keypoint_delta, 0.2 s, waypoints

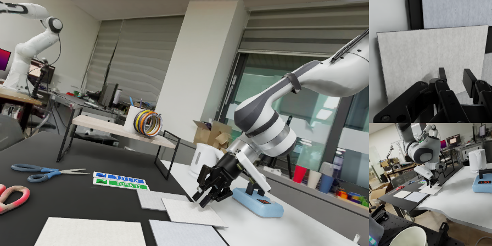R 116 210 550, -45 88 -16, -83 -48 -29, 30. Camera 264, 0 0 100, 95 -30 0

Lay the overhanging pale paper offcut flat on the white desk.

R544511519464484486468463486
